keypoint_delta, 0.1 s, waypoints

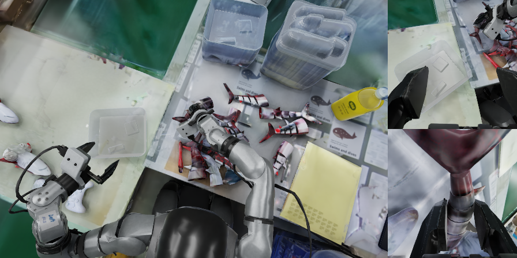R 17 822 235, -24 81 53, -57 -56 61, 29. L -230 627 57, 47 58 67, 83 -4 -55, 80. Camera 858, 2 98 20, 100 -2 0

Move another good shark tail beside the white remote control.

R500503503483482520515515485 L500500500500500500500500500
